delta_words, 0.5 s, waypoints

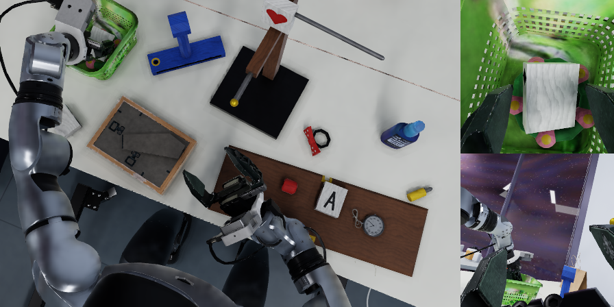R -33 656 111, -59 -59 55, 81 -48 35, 78. L -261 790 380, 22 82 53, 92 -1 -38, 59. Camera 833, 0 98 19, 100 0 0

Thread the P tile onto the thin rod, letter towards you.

R right 0 tipaway 0 close 1 L left 11 up 62 near 27 cw 5 tipleft 3 open 7
